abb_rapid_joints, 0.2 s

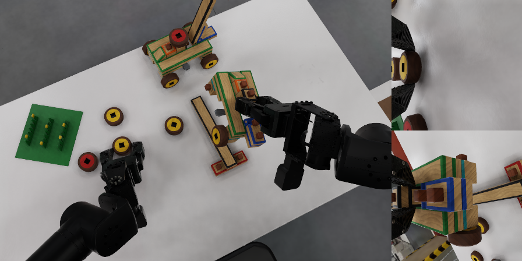R joints -12 -77 32 -131 66 -1 47, 480 -260 190, 73 12 -67, 20 90 39, 31. L joints -59 31 -92 -88 -85 -9 -50, 558 52 14, 68 -12 -72, 17 99 -1, 51. Camera 221 -8 1004, 28 -13 -95, -43 -90 0
T_ROB_R: MoveAbsJ [-12.1,-76.7,31.8,-131.1,66.1,-1.3,46.9], vmax, fine, tool0;
T_ROB_R: g_MoveTo 31.1;
T_ROB_L: MoveAbsJ [-58.9,31.3,-92.3,-88.0,-84.8,-9.4,-49.6], vmax, fine, tool0;
T_ROB_L: g_MoveTo 50.8;

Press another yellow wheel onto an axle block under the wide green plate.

T_ROB_R: MoveAbsJ [-12.8,-71.2,35.4,-133.6,72.4,-4.7,49.9], vmax, fine, tool0;
T_ROB_R: g_MoveTo 0.0;
T_ROB_L: MoveAbsJ [-59.1,34.5,-86.9,-94.4,-75.0,-8.1,-55.5], vmax, fine, tool0;
T_ROB_L: g_MoveTo 10.1;
